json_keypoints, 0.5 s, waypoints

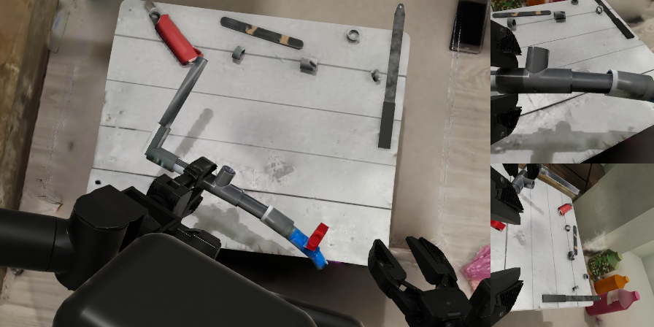R 262 -231 257, 67 53 -52, 33 -84 -43, 54. L 291 99 132, 49 -29 -82, -81 18 -55, 31. Camera 148 -17 1330, 16 4 -99, 27 -96 0
{"right": {"points": [181.1, -294.5, 319.6, 249.4, -199.7, 273.3, 273.7, -262.2, 241.0]}, "left": {"points": [231.4, 134.4, 230.0, 269.6, 104.1, 117.4, 311.4, 94.9, 145.7]}}

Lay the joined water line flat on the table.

{"right": {"points": [181.2, -294.6, 319.5, 249.3, -199.5, 273.4, 273.8, -262.4, 240.9]}, "left": {"points": [240.9, 151.4, 179.1, 267.2, 129.7, 63.6, 286.2, 129.9, 69.7]}}
